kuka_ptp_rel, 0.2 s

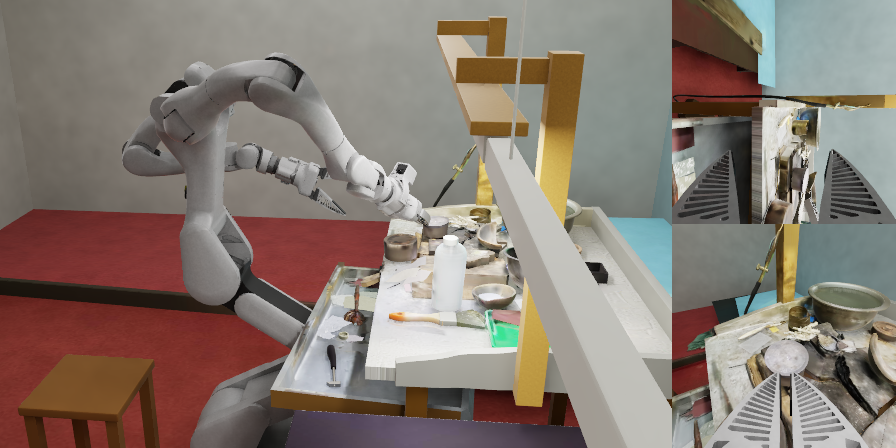R joints 43 -33 -162 -112 104 20 5, 589 15 300, 45 70 -55, 85 -53 2, 12. L joints 152 -17 -14 -163 -99 20 24, 369 255 294, 94 -2 -34, 34 0 94, 119. Camera 515 -1769 938, -9 94 -34, 100 9 0

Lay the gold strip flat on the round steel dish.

R: PTP_REL {A1 -4.11, A2 -1.69, A3 2.98, A4 5.46, A5 -2.28, A6 -1.29, A7 3.78}
R: GRIP(13.9)
